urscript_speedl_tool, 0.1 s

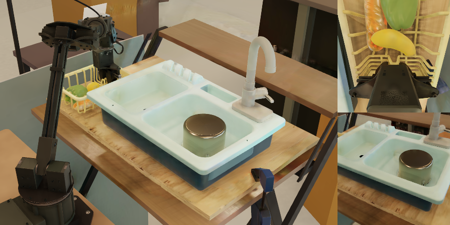R -152 622 1117, 0 100 -2, -70 1 72, 21. Camera 665, 0 54 84, 100 -1 0

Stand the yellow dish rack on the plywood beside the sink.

speedl(in_tool([-0.003, -0.018, 0.011, 0.00, 0.00, 0.00]), a=5)
rq_move(255)
